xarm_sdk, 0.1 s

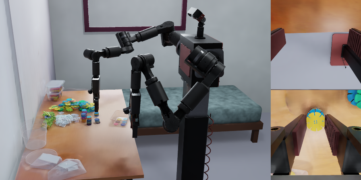R 576 -79 52, 3 0 -100, -9 -100 -1, 28. L 383 458 146, 4 -1 -100, 0 -100 1, 86. Camera 514 1776 855, -10 -93 -34, -99 11 0
right.set_servo_cartesian([576.1, -79.3, 52.1, -179.7, -1.5, -5.1])
right.set_gripper_position(274)
left.set_servo_cartesian([382.9, 458.1, 146.2, 179.2, -2.1, -0.2])
left.set_gripper_position(850)

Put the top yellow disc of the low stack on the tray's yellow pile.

right.set_servo_cartesian([574.1, -78.3, 64.0, -179.6, -1.4, -5.3])
right.set_gripper_position(264)
left.set_servo_cartesian([382.9, 458.2, 146.0, 179.2, -2.0, -0.1])
